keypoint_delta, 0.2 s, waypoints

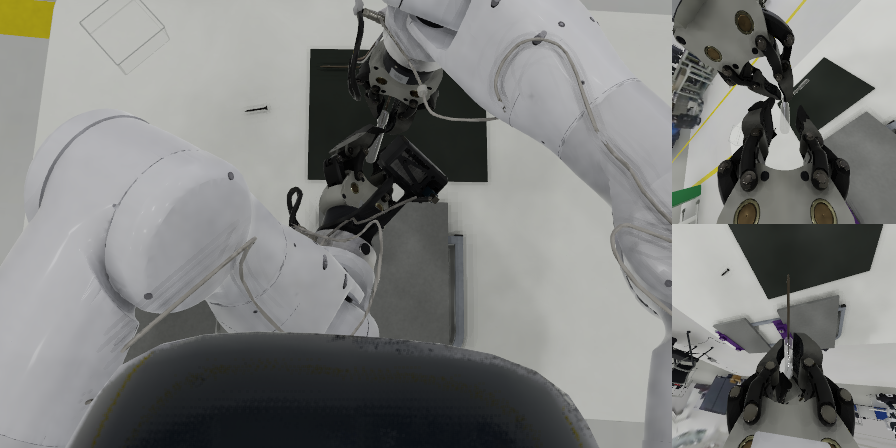R 59 858 290, -17 97 -17, 94 10 -32, 10. L 45 850 247, 25 40 88, 71 55 -45, 27. Camera 1062, 0 98 18, 100 0 0

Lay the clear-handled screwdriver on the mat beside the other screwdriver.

R500500499506500498494499503 L490484465503504498497500502
